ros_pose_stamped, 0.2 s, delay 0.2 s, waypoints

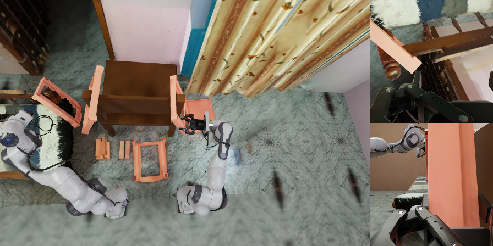R 442 -179 641, 1 99 15, 100 -1 0, 64. L 482 749 710, 64 38 -67, -18 92 35, 88. Camera -3 -4 1913, 33 -15 -93, -5 -99 14
right_pose: {position: {x: 0.4423, y: -0.1788, z: 0.6410}, orientation: {x: -0.464, y: -0.458, z: -0.539, w: 0.533}}
right_gripper: {position: 0.0637}
left_pose: {position: {x: 0.4819, y: 0.7491, z: 0.7098}, orientation: {x: -0.019, y: 0.912, z: 0.201, w: 0.356}}
left_gripper: {position: 0.0879}

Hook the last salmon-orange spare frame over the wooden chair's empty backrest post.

right_pose: {position: {x: 0.4409, y: -0.1784, z: 0.6414}, orientation: {x: -0.469, y: -0.458, z: -0.538, w: 0.530}}
right_gripper: {position: 0.0231}
left_pose: {position: {x: 0.4822, y: 0.7488, z: 0.7103}, orientation: {x: -0.018, y: 0.912, z: 0.201, w: 0.357}}
left_gripper: {position: 0.0884}
